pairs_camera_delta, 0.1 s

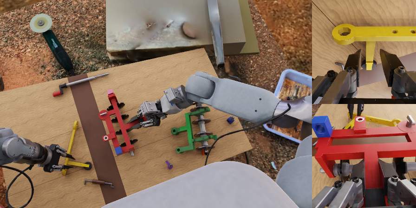R -96 80 1037, -81 45 38, -35 -89 30, 18. L -304 213 1051, 42 33 85, 16 -94 29, 27. Camera 1213, 0 -32 -95

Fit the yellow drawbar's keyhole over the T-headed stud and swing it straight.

R: position x=+0 y=+0 z=+0 grip=-18 | L: position x=+4 y=+3 z=+8 rotation rx=+0.0 ry=+0.0 rz=-0.2 grip=-1
